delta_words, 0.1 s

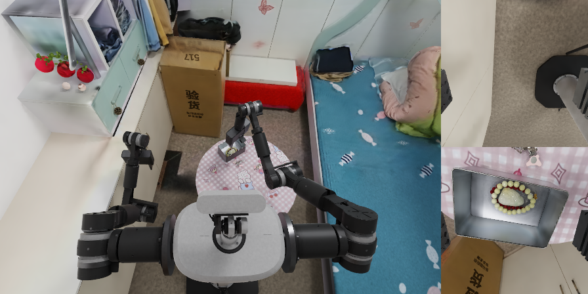R 95 1132 728, -3 100 6, -71 2 -71, 80. L -414 1202 601, -1 100 -3, 100 1 1, 80. Camera 1293, 1 85 52, 100 -1 0

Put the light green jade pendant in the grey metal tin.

done
